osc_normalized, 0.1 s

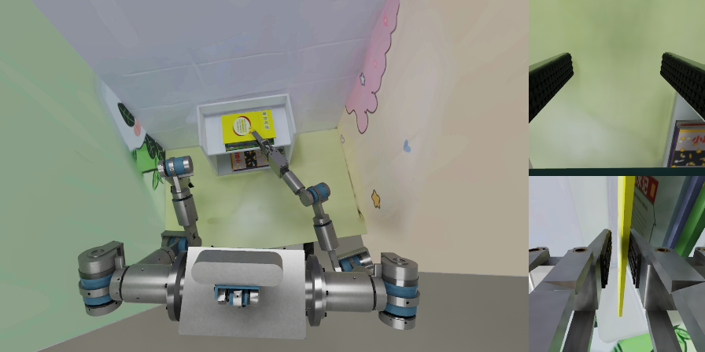R 572 20 340, 80 56 -21, -23 -4 -97, 14. L 346 310 160, -1 0 -100, 99 17 -1, 81. Camera 55 -48 1349, 32 2 -95, 4 -100 -1

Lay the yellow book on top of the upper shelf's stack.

[0.000, 0.000, 0.000, -0.001, 0.008, -0.001, 0.56, 0.000, 0.000, 0.000, 0.000, 0.000, 0.000, -0.72]
